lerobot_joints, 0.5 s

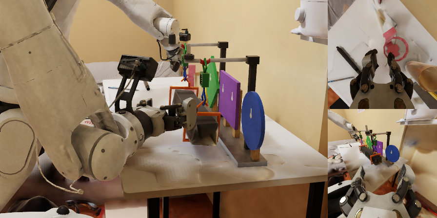R joints 19 -6 -77 -89 -43 -16 -77, 313 -346 215, 63 77 7, 77 -63 2, 100. L joints 19 -26 7 -70 -42 46 0, 470 614 102, 36 53 -77, 80 -60 -4, 27. Camera 215 -1115 445, 10 95 -29, 99 -10 0
{"right_j1.pos": 18.8, "right_j2.pos": -5.6, "right_j3.pos": -76.8, "right_j4.pos": -88.8, "right_j5.pos": -43.5, "right_j6.pos": -16.4, "right_j7.pos": -76.9, "right_grip.pos": 83, "left_j1.pos": 18.8, "left_j2.pos": -26.3, "left_j3.pos": 7.4, "left_j4.pos": -70.1, "left_j5.pos": -41.7, "left_j6.pos": 46.0, "left_j7.pos": 0.1, "left_grip.pos": 22}

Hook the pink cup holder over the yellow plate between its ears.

{"right_j1.pos": 18.8, "right_j2.pos": -5.6, "right_j3.pos": -76.8, "right_j4.pos": -88.8, "right_j5.pos": -43.5, "right_j6.pos": -16.4, "right_j7.pos": -76.9, "right_grip.pos": 83, "left_j1.pos": 19.7, "left_j2.pos": -28.0, "left_j3.pos": 5.3, "left_j4.pos": -67.4, "left_j5.pos": -44.9, "left_j6.pos": 46.5, "left_j7.pos": 1.8, "left_grip.pos": 22}
